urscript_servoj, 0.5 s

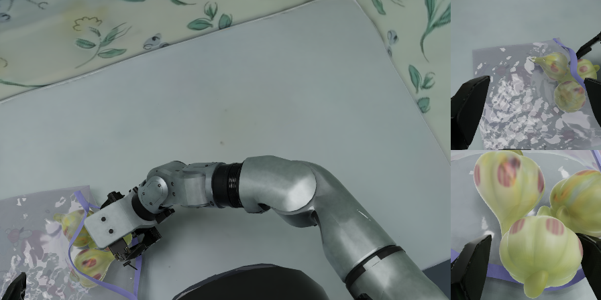R joints -89 -5 92 41 52 6 37, 244 157 37, -14 71 -69, 97 25 6, 66. L joints -3 48 54 -41 2 85 -83, 217 290 176, 74 -28 -60, -32 -95 5, 82. Camera 109 9 713, 30 -11 -95, -33 -94 0
servoj([-1.5600, -0.0879, 1.6078, 0.7142, 0.9032, 0.0963, 0.6382]) # right
rq_move(49) # right
servoj([-0.0593, 0.8379, 0.9508, -0.7164, 0.0300, 1.4881, -1.4465]) # left
rq_move(0) # left

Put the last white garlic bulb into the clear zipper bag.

servoj([-1.6328, -0.4193, 1.5825, 0.3397, 0.9729, 0.1650, 0.6381]) # right
rq_move(41) # right
